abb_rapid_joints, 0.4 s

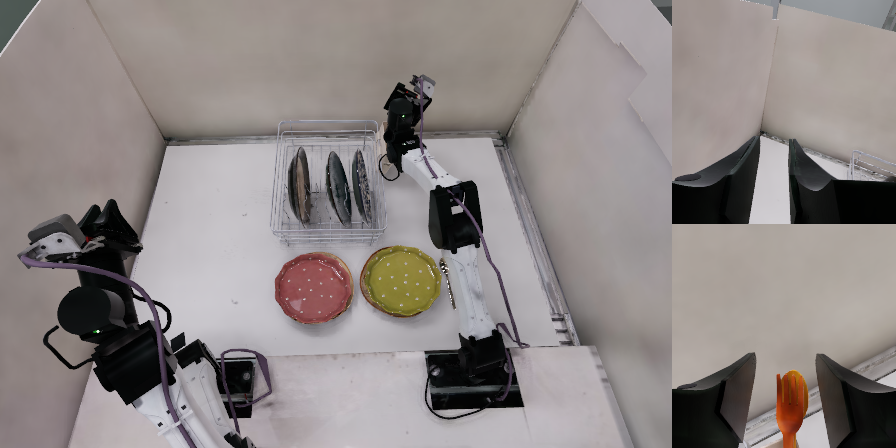R joints 15 147 125 22 36 17, 710 -217 209, 93 -36 1, -34 -89 -30, 50. L joints 34 24 59 -17 13 -15, 179 370 468, 90 33 30, 28 -94 18, 22. Camera -163 12 968, 52 -1 -86, -3 -100 -1
T_ROB_R: MoveAbsJ [14.6,146.7,124.9,22.5,35.7,17.0], vmax, fine, tool0;
T_ROB_R: g_MoveTo 50.2;
T_ROB_L: MoveAbsJ [33.7,24.1,59.2,-16.9,13.3,-15.0], vmax, fine, tool0;
T_ROB_L: g_MoveTo 22.4;

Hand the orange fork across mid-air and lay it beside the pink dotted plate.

T_ROB_R: MoveAbsJ [14.5,147.2,124.6,22.4,35.5,17.0], vmax, fine, tool0;
T_ROB_R: g_MoveTo 50.4;
T_ROB_L: g_MoveTo 21.7;
